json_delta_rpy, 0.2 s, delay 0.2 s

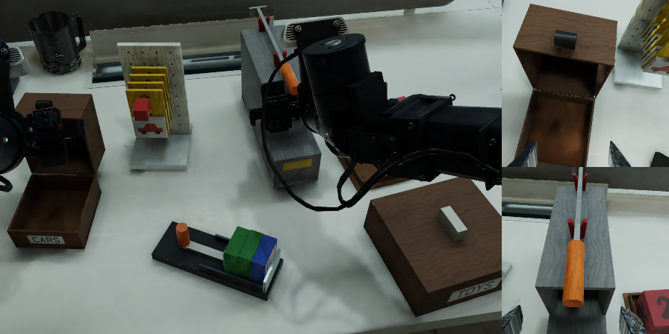R 483 -87 174, 90 9 -44, 10 -100 0, 59. L 426 247 175, 70 -10 -71, -3 -99 11, 45. Camera -37 54 602, 67 -10 -73, -14 -99 0

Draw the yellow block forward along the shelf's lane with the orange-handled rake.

{"right": {"grip": 0.68}, "left": {"position": {"x": 14.7, "y": -0.9, "z": -4.1}, "rotation": {"roll": 0.0, "pitch": -0.3, "yaw": 0.0}}}
